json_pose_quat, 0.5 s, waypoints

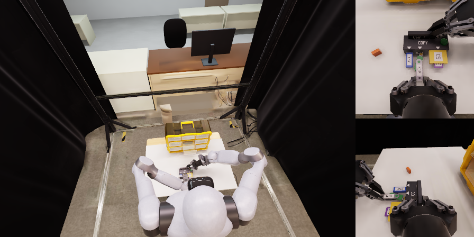R 416 -8 48, 2 76 -65, 100 -2 0, 13. L 301 17 19, 42 1 -91, 1 -100 0, 18. Camera -80 74 1383, 63 -3 -78, -9 -100 -3
{"right": {"position": [0.416, -0.008, 0.048], "rotation": [0.293, -0.648, -0.635, -0.302], "gripper": 0.013}, "left": {"position": [0.301, 0.017, 0.019], "rotation": [0.002, -0.977, -0.006, -0.213], "gripper": 0.018}}

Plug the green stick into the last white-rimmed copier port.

{"right": {"position": [0.415, -0.007, 0.048], "rotation": [0.294, -0.648, -0.636, -0.300], "gripper": 0.003}, "left": {"position": [0.292, 0.016, 0.019], "rotation": [-0.001, -0.977, -0.004, -0.215], "gripper": 0.003}}
